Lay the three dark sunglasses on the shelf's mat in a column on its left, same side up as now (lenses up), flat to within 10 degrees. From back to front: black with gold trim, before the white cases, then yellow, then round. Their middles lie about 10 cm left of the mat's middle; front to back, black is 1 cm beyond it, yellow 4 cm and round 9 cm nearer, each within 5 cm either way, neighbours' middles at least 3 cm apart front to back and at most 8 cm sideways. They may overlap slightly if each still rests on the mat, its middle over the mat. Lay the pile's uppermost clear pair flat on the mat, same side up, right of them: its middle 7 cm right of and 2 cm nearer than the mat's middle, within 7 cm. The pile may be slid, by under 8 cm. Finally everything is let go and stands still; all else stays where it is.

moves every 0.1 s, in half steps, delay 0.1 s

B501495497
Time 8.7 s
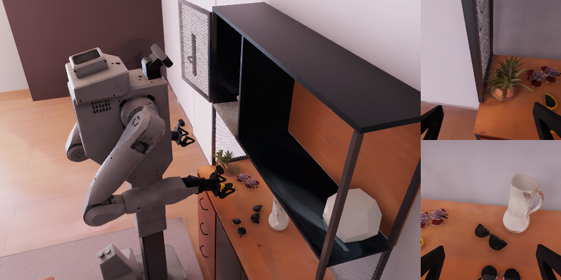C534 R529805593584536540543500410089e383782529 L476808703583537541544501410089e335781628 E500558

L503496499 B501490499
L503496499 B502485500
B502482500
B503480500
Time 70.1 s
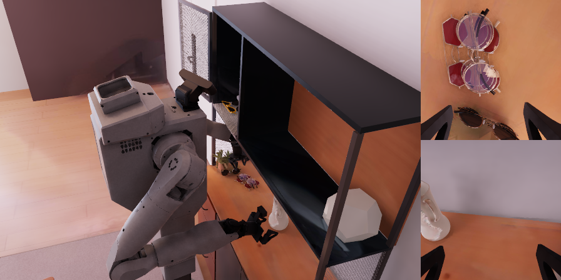C534 R571805525584536540543500410089e425782462 L550852686516598485425503434070e441759676 E517558

L518506492
L517506493497498503500
L515504498
L517504499
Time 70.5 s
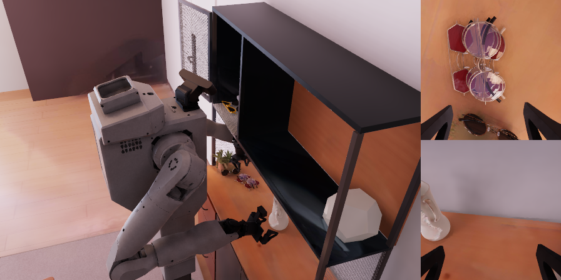C534 R571805525584536540543500410089e425782462 L553853685516598485425502434070e445761675 E517558

L511502497
L505502494
L500502494
hold
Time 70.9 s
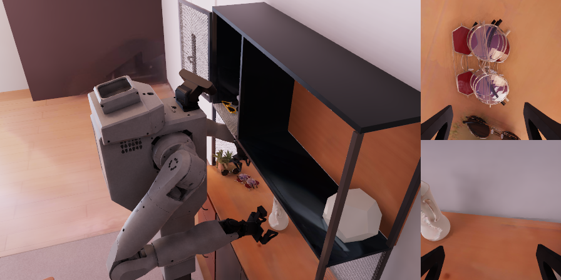C534 R571805525584536540543500410089e425782462 L555853686516598485426502433070e447761674 E517558

hold
L500520497499494501500
L497540497499488501500
L499552499499490501500
L495558493499494501500
L498550496
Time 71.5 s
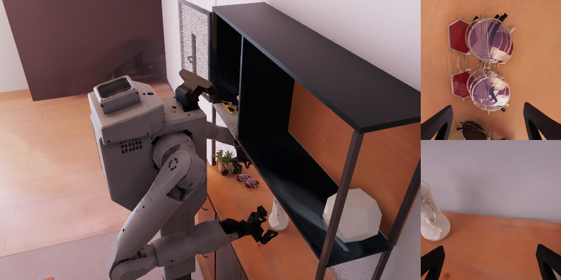C534 R571805525584536540543500410089e425782462 L555860686515598486429501429070e449764672 E517558

L500544494
L498534496
L500526497
L499512499500500500495
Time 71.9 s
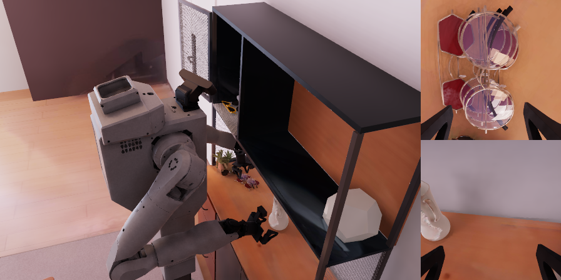C534 R571805525584536540543500410089e425782462 L555867686515598485430500428070e452767669 E517558

L500506500500500500495
L500502500500500500492
L500502500500500500492
L500500500499500499492
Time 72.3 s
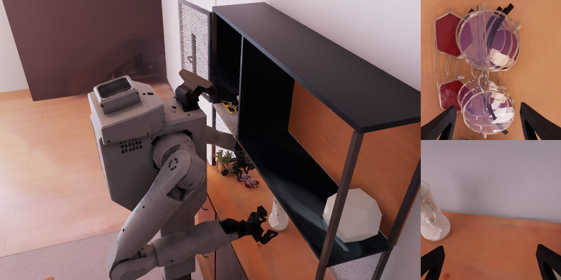C534 R571805525584536540543500410089e425782462 L555869686515598485430500428061e452768668 E517558

L500500500499500499492
L500500500500500500492
L497502500500500500492
L500500500500500500492
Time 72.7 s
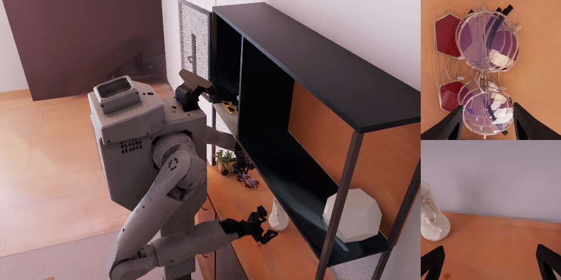C534 R571805525584536540543500410089e425782462 L555869686515598485430500429049e452768668 E517558

L499500501500500500492
L499500501500500500495
L499502501500500500495
L499484501500500500506
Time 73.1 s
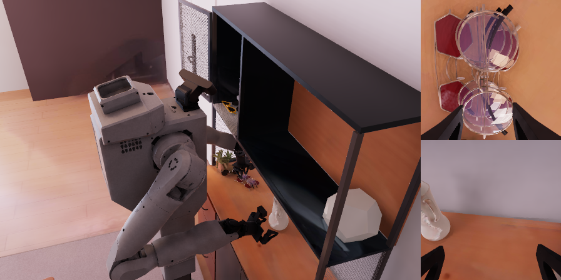C534 R571805525584536540543500410089e425782462 L555869686515598485430500429048e452768668 E517558

L499466499
L500444500
L498430509
L499450513
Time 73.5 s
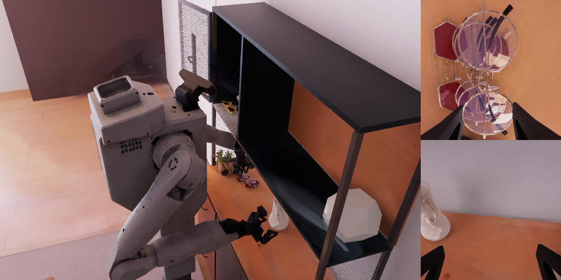C534 R571805525584536540543500410089e425782462 L554863683514598484429499429048e450766670 E517558

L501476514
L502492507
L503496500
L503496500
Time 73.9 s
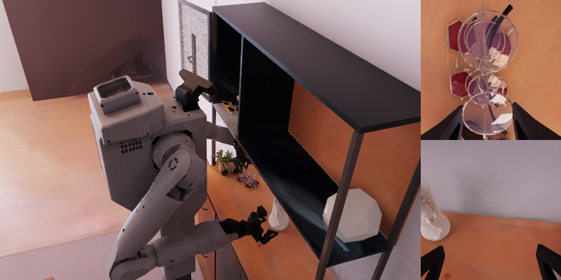C534 R571805525584536540543500410089e425782462 L554858686515598485430500429048e447763673 E517558

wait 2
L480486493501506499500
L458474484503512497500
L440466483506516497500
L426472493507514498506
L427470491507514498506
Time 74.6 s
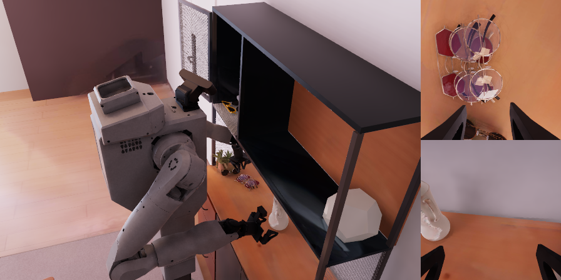C534 R571805525584536540543500410089e425782462 L549853681516598485424503435043e440759676 E517558

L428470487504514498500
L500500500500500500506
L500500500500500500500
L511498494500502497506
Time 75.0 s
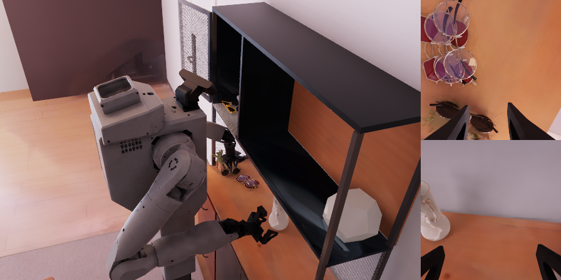C534 R571805525584536540543500410089e425782462 L539850681515598487421504438037e430754679 E517558

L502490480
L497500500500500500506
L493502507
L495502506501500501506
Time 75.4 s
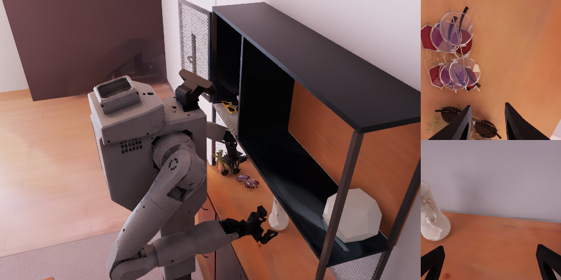C534 R571805525584536540543500410089e425782462 L541849678517598486420505440032e431755679 E517558

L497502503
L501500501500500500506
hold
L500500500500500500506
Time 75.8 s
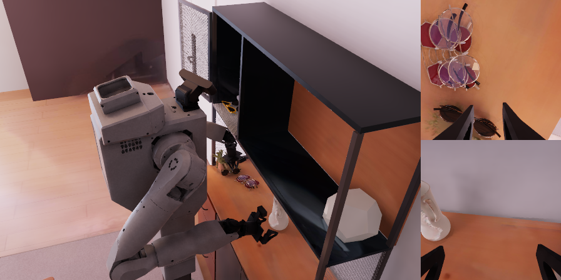C534 R571805525584536540543500410089e425782462 L540849679516598486421505439028e431755679 E517558

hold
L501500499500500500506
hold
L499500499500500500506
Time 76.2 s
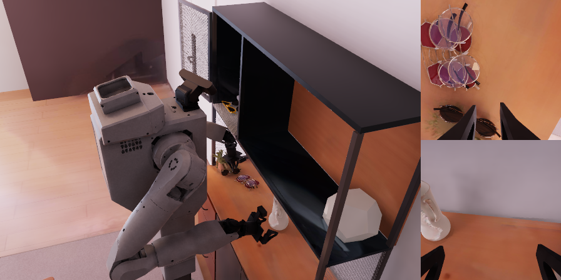C534 R571805525584536540543500410089e425782462 L540849679516598486421505439023e431755679 E517558

hold
L500500500500500500506
hold
L500500500500500500506
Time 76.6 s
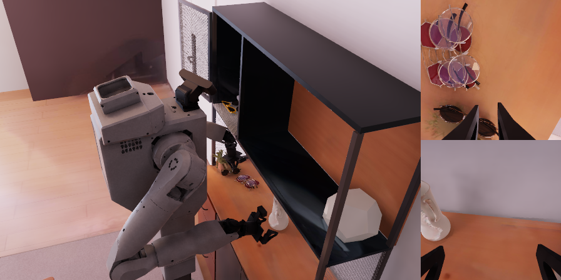C534 R571805525584536540543500410089e425782462 L540849679516598486421505439018e431755679 E517558

hold
L500500500500500500506
hold
L500500500500500500506
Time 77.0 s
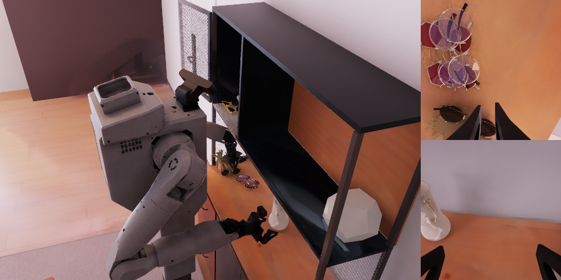C534 R571805525584536540543500410089e425782462 L540849679516598486421505439013e431755679 E517558

hold
L500500500500500500506
hold
L500500500500500500506
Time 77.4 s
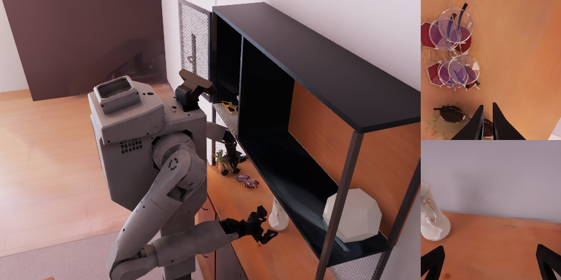C534 R571805525584536540543500410089e425782462 L540849679516598486421505439008e431755679 E517558

hold
L500500500500500500506
hold
L500500500500500500506
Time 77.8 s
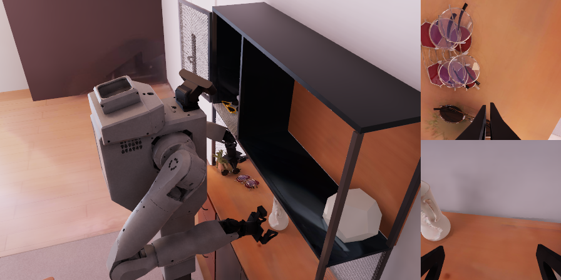C534 R571805525584536540543500410089e425782462 L540849679516598486421505439003e431755679 E517558

hold
L500500500500500500506
hold
L500500500500500500506
